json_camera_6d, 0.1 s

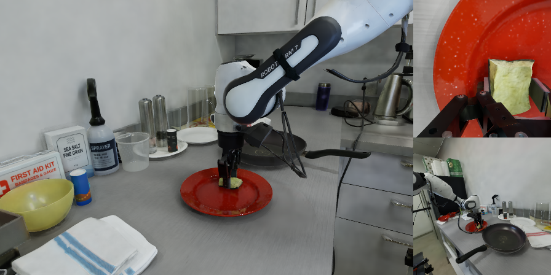R 70 131 737, 2 95 32, -44 30 -85, 47. Camera 387, -2 -94 -33
{"arm": {"position": [0.070, 0.131, 0.737], "rotation": [0.895, 0.129, -0.426, -0.445, 0.296, -0.845], "gripper": 0.047}}

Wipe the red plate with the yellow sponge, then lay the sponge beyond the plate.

{"arm": {"position": [0.072, 0.134, 0.731], "rotation": [0.896, 0.123, -0.427, -0.444, 0.303, -0.843], "gripper": 0.008}}
